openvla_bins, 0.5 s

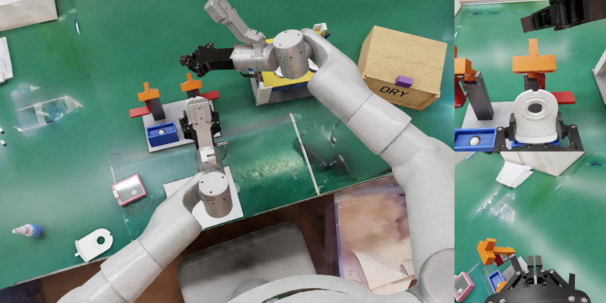R -96 -210 931, -89 -7 46, 34 -77 54, 3. L -70 -91 988, -20 -71 68, 97 -22 5, 54. Camera 1036, 0 -23 -97

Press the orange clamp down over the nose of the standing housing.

128 128 128 128 128 128 8 128 130 138 120 127 126 45
